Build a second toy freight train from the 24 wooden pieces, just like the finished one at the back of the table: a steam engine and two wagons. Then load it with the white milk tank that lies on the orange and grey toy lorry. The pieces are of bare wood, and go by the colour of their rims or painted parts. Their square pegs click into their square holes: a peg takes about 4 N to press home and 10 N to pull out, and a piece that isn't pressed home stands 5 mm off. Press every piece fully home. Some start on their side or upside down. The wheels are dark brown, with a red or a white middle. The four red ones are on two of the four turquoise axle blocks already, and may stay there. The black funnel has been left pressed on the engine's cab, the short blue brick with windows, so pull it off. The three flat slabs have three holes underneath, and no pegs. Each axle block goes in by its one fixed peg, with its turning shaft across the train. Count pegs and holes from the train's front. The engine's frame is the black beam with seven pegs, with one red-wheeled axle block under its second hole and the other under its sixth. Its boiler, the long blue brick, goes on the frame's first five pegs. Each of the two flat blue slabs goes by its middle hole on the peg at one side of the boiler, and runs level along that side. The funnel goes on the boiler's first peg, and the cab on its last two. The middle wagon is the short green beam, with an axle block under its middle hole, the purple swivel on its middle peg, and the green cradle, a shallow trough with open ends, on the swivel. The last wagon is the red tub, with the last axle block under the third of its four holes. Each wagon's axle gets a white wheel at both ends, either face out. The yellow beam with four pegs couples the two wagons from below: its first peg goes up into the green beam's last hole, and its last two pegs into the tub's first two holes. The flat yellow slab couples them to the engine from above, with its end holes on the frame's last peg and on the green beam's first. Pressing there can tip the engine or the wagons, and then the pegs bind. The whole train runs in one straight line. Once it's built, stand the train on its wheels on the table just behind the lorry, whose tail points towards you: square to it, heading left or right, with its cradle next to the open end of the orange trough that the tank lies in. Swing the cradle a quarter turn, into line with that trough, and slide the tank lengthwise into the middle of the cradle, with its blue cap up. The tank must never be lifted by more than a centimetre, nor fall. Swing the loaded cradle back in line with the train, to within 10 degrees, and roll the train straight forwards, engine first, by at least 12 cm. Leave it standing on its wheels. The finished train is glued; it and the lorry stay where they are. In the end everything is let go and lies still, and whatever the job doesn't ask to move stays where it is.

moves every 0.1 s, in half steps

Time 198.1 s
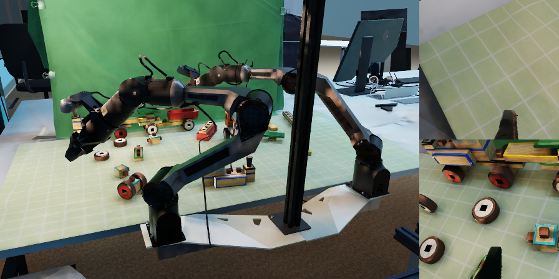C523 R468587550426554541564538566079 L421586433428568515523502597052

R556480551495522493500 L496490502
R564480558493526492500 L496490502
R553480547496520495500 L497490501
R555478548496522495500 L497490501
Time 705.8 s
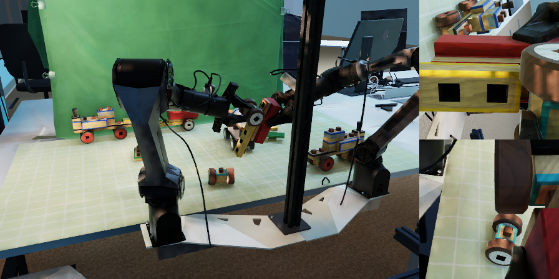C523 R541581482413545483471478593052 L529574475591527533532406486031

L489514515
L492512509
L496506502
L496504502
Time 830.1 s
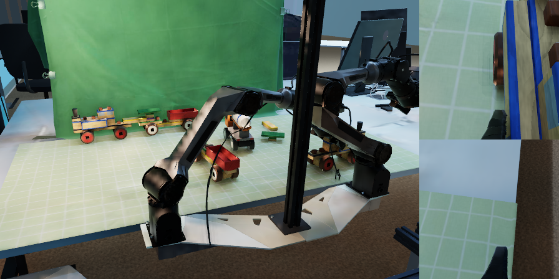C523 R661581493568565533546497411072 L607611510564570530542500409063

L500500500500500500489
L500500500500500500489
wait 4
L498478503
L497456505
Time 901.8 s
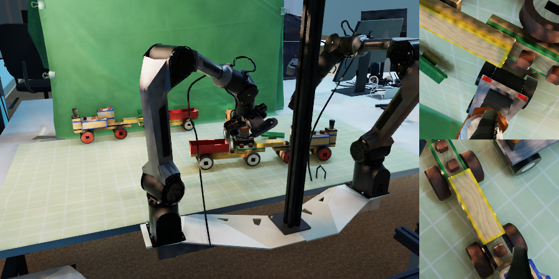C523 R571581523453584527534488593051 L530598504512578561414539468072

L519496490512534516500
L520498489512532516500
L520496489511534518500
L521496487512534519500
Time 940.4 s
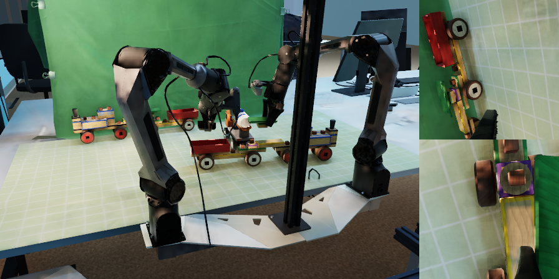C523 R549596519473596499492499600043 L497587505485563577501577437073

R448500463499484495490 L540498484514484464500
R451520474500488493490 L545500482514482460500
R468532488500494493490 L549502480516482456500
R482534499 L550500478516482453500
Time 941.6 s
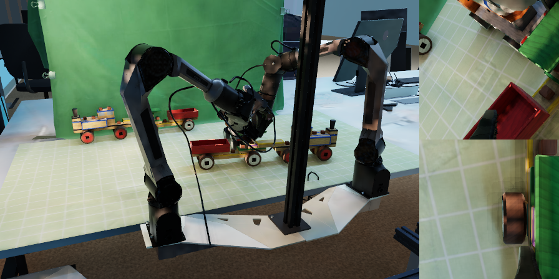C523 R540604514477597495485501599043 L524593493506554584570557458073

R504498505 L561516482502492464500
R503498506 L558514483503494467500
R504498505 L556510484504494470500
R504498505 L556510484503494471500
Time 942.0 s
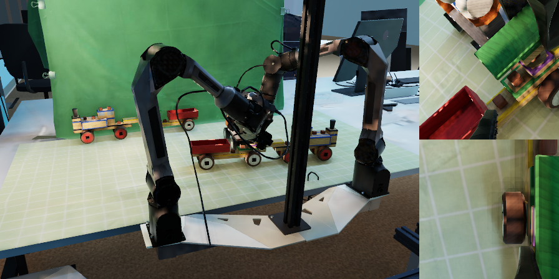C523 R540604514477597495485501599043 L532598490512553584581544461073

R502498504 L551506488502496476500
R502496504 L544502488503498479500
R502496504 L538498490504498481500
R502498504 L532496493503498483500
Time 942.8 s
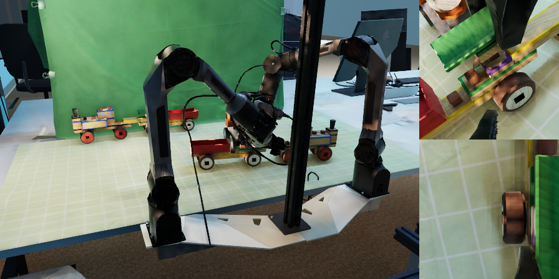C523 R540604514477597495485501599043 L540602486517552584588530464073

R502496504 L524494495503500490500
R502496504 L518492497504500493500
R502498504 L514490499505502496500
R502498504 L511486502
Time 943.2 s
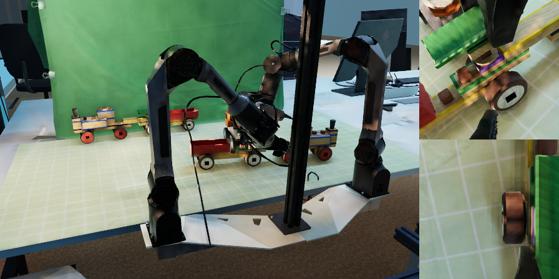C523 R540604514477597495485501599043 L542602485518552584589528464073

R502498504 L511486502
R504496505 L511488502
R502498504 L510488503
R502498504 L510488503
R501496503 L511488502
R501496503 L509488501
R501496503 L508488502
R502496504 L508488502
R502496504 L509488501
L509488501
L508488502
L508488502
R503500502499506506490 L509488501
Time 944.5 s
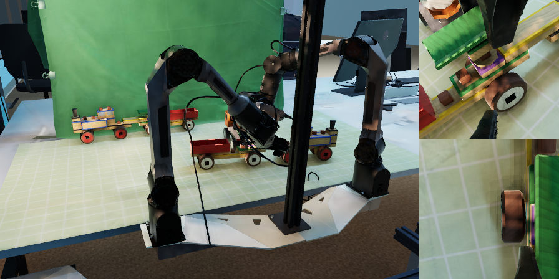C523 R541604514477597496485501599043 L542602485518551584589528464073

R508502502497514510490 L509488501
R507506504498512508490 L509488501
R502504501499508506490 L509488501
R497500498500504504490 L508488502
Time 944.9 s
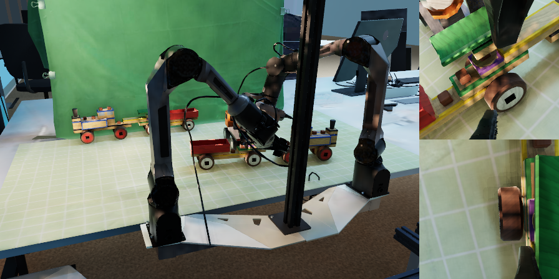C523 R542605515475597496489501599043 L542602485518551584589529464073

R497498498500504504490 L508490502
R497496498 L506492501
R497496498 L506492501
R497496498 L503494502
R498496496 L503494502
R498494496 L503494502
R498496496 L503494502
R498496496 L503494502
R497496498 L503494502
R497496498 L503494502
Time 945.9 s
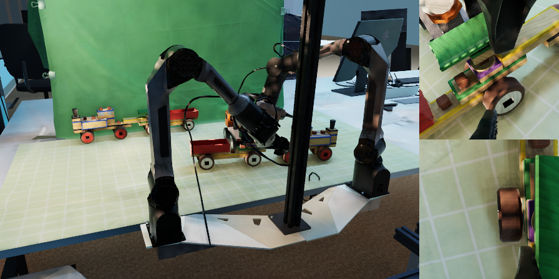C523 R542606515475597496489501599043 L543601486519550584589528464073

R498496496 L502496501
R498496496
R498496496
R497496498
R496494495497502505490
R493492492496504507490
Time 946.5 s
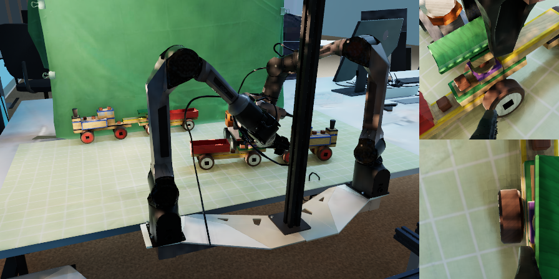C523 R542605514474596496490502599043 L543601486519550585589528464073

R495492493496504507490
R498494496497502505490
R498496499
hold
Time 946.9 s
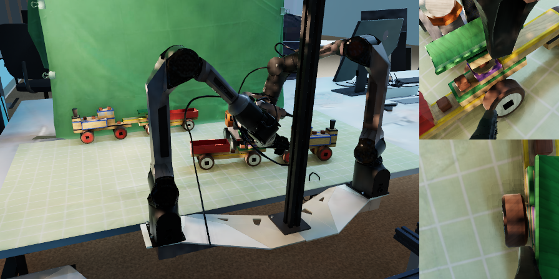C523 R541605514472596495491503600043 L543601486519550585589528464073

hold
hold
R500504500
R500510500
R499508502
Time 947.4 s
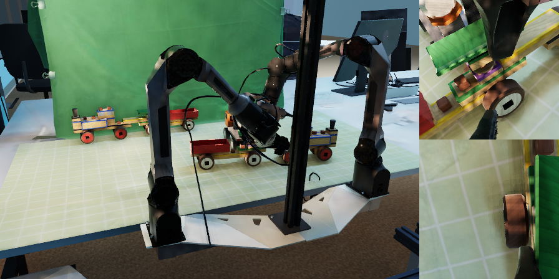C523 R541606513472596494491503600043 L543601486519550585589528464073

R499506502
R500506500
R500508500
R503510499
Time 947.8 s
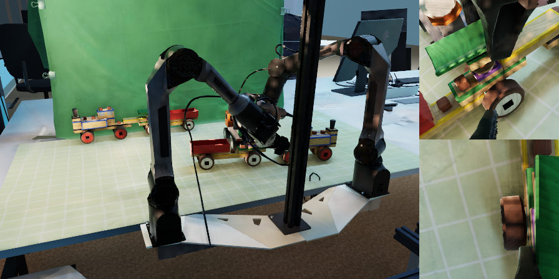C523 R541606514471596495491502600043 L543601486519550585589528464073

R504512498
R505512496
R504508498
R502506497
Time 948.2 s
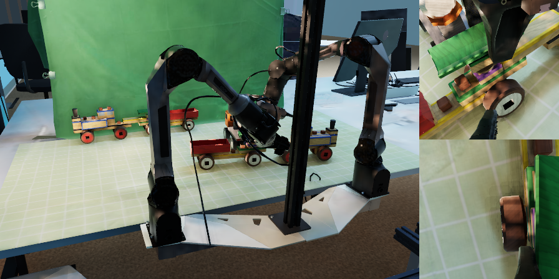C523 R541607514470595495491502600043 L543601486519550585589528464073

R502506497
R502504497
R502504497
R502504497
R502504497
R502504497
R502504497
R502504497
R502504497
R502504497
R502504497
R504510493499500495490
R505518491496498491490
R509524492495498488490
R511530493495498488490
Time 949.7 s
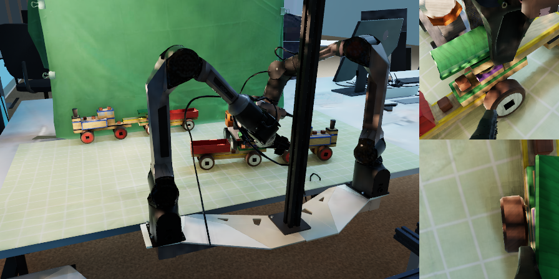C523 R541608514471596495492503600043 L543601486519550585589528464073

R513532489495498488490
R516536488494496487490
R516532488495496488490
R516530488495496488490
R513530489494498490490
R513530489494498490490
R509520492496498491490
R505512496499498495490
R499504497501498498490
R496498500502498501490
R497496501
R498492499
R498490499
R497490501
R497490501
R499490502
R497490501
R497490501
R497490501
R497490501
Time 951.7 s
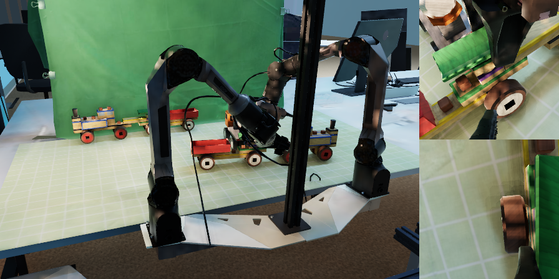C523 R541608514472596494492503600043 L543601486519550585589528464073

R497490501
R497490501
R496492502
R495492504
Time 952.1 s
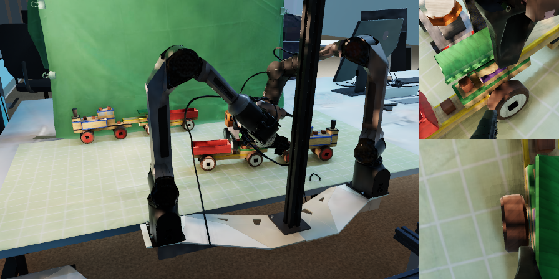C523 R542608513474596494491504599043 L543601486519550585589528464073

R494492506
R494492506
R494492506
R495492504503514502490 L497472489
R494492503503528502490 L494444478
R494492503502526504490 L495450481
R496494502502530504490 L491444479
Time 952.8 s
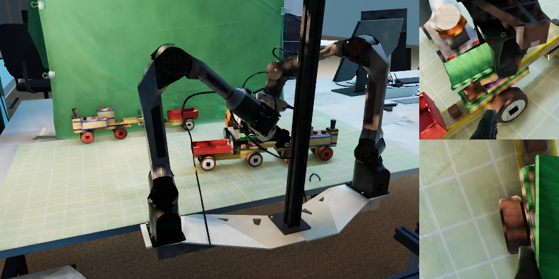C523 R542608512475597496501505600043 L543594483520549585589528463073

R495494501502536504490 L488438477497496501500
R495494501504532505490 L489444480
R495494501504532505490 L468452500497490498500
R495494501503532506490 L446462517495484497500
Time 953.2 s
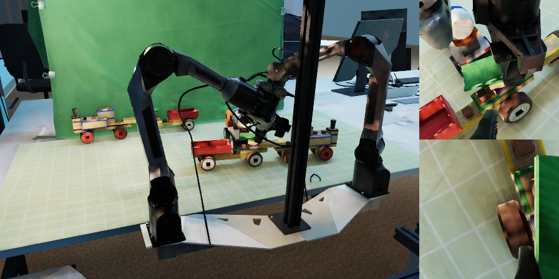C523 R542608512475597500518504598043 L540585481518549585590527466073

R495494501503534506490 L435464529493480496500
R494494503503536506490 L425466533494478494500
R494494503504536505490 L422468531494478494500
R494494503504536505490 L420470530495478493500
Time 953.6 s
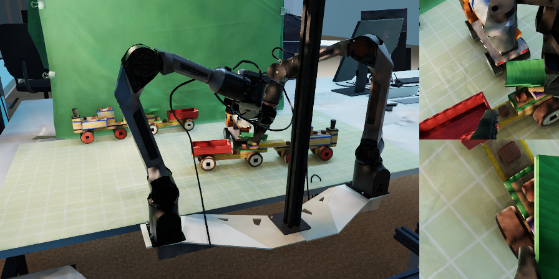C523 R541608511476597505536504593043 L528578486509550586595523476073

R494494503504524505490 L444482521495486497500
R493494505505524507490 L443484515496486495500
R493494505505528507490 L434482515496484495500
R491494504505534507490 L421478516495480493500
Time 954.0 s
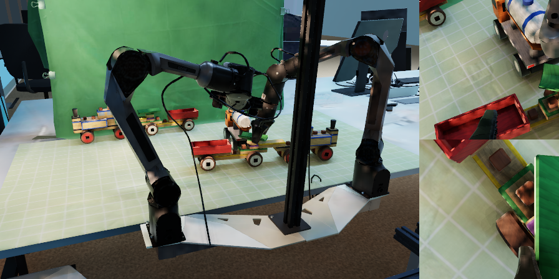C523 R541608510477597509549504587043 L518574489503551586597519485073

R493494505503524506490 L440488511495486497500
R493494505503524506490 L440492507495486497500
R493494505505526507490 L432490505493484496500
R491494504505532507490 L418488506494480494500
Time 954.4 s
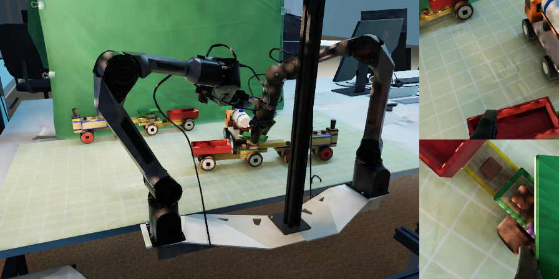C523 R541608510479597512561503579043 L507571491496552585599515495073

R493494505506524506490 L440494504495486497500
R492494507504524505490 L440500504492484498500
R492494507504526505490 L431504506489482498500
R492494507503532506490 L415504506488478497500
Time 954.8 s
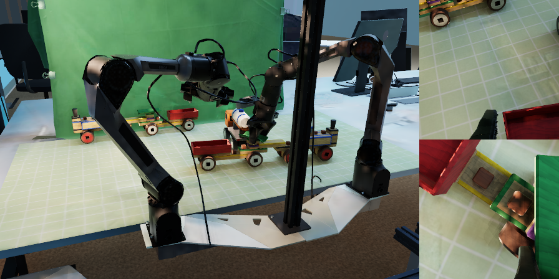C523 R540608510481597516572503569043 L495570492487555582599514506073

R490492506504534505490 L413506510486476496500
R490492506504534505490 L423510513486478496500
R492492507504530505490 L436510514487482495500
R492492507504524505490 L457508514491488495500
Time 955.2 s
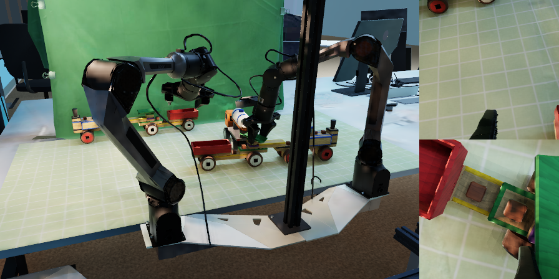C523 R540608509484597519583503555043 L480572493474562574597516521073

R492494507502520504490 L470504512494492494500
R492494507502518504490 L476504514494494494500
R492492507502518504490 L481504512496496495500
R492492507504516505490 L486504513496498495500
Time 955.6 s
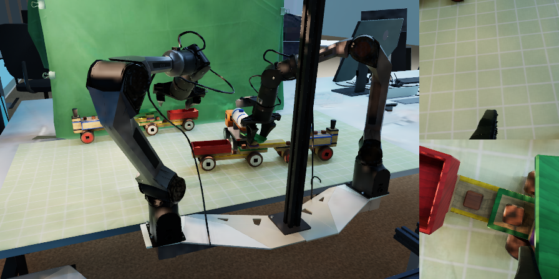C523 R540608509486597521589503546043 L474573493470565570595515527073

R492494509505512503490 L490504513498498496500
R492494509505510503490 L494502515
R493492508503510502490 L496502514499500495500
R493492508502508504490 L499500513
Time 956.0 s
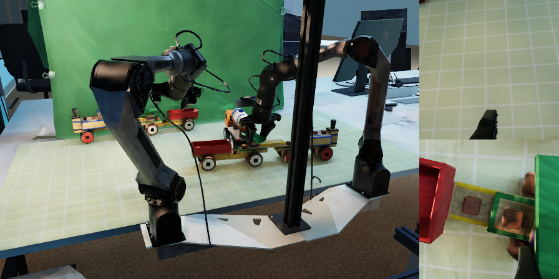C523 R539608509488597522592502540043 L471573493468566568594515530073

R491492508502520504490 L505500512
R491492508504534505490 L509500512
R489492507504542505490 L511498513
R489494507504542505490 L511498513
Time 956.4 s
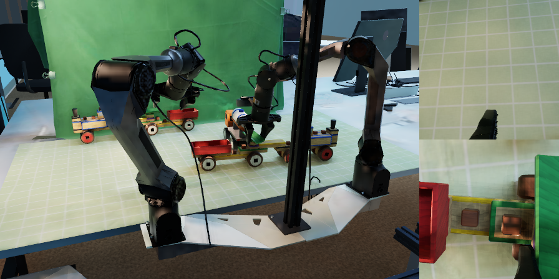C523 R539608509492597524597502523043 L470573494468567567594515530073

R491492508505526503490 L512498512
R493492508505512503490 L512498512
R495494509 L514498513
R495492509 L512500512
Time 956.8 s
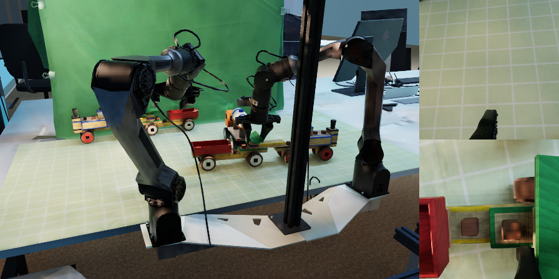C523 R538608508494597525599502515043 L470573494468567567594515530073

R493492508 L512498512
R495494509 L512498512
R492492509 L512500512
R492492509 L512498512
R495492509 L512498512
R494492510 L512498512
R493494508 L512500512
R493492508 L512500512
R495492509 L510498511
R495494509 L508500509
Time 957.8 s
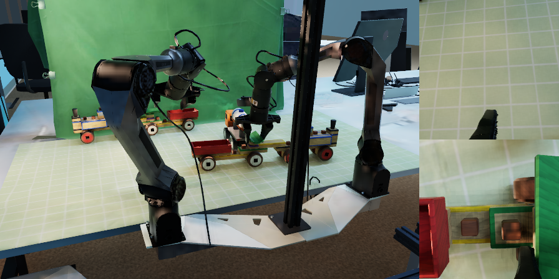C523 R538608508494597525599502515043 L471573494469567568595514529073

R495494509 L508498509
R495492509 L507500508
R495494509 L508500507
R495494509 L508500507
R495492509 L508500507
R495492509 L506500506
R495492509 L506500506
R495492509 L506500506
R495492509 L506500506
R495494509 L504500505
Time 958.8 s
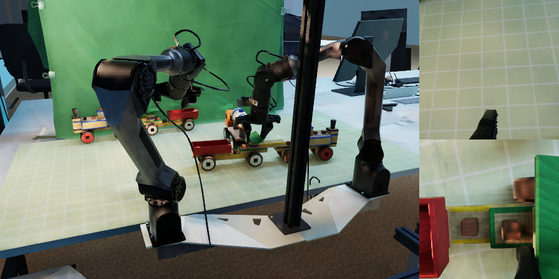C523 R538608508494597525599502515043 L471573495470567568595513529073

R495494509 L504500505
R495494509 L502498504
R495494509 L502498504
R495494509 L502498504
R494494506
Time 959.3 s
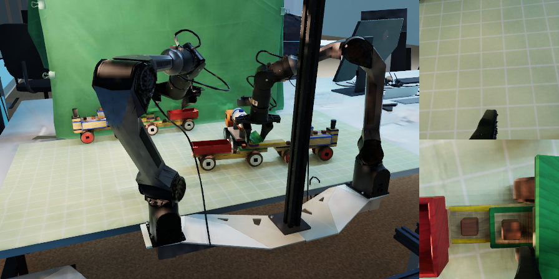C523 R538608509494597526599502515043 L471573495470567568595513528073

R495494504
R494496503
R494496503
R494496503
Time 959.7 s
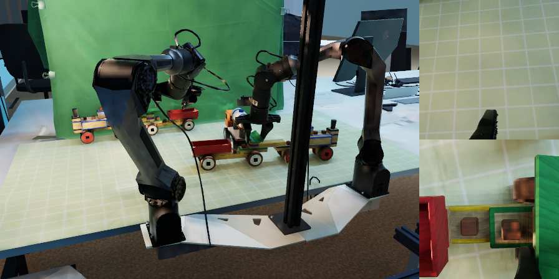C523 R538608509495596526599502515043 L471573495471567569595513528073

R494496503
R494496503
R495496501
R495496501
R497498501
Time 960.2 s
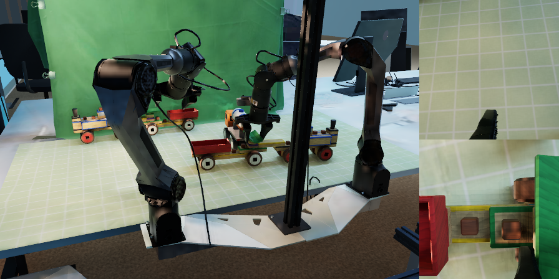C523 R538608509494596526599502515043 L471573495471567569595513528073

hold
hold
R493498500
R488498500
R491498499
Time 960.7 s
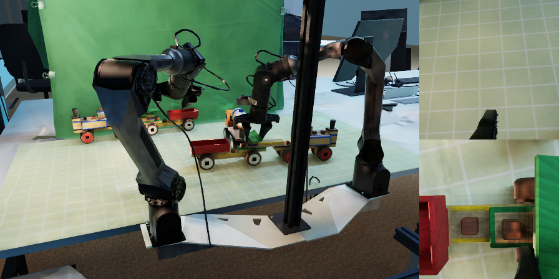C523 R537608510493596526599503515043 L471573495471567569595513528073

R494500499
hold
hold
hold
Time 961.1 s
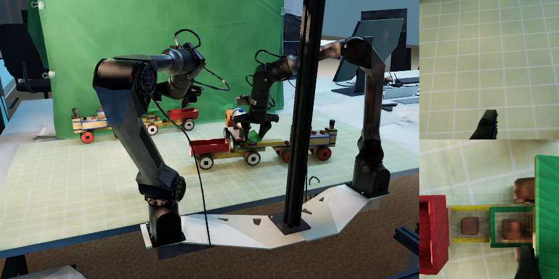C523 R537608510493596527599503515043 L472573495471567569595513528073

R498500499498498499522
R498500499498498499522
R501502498498498499515
R507508495
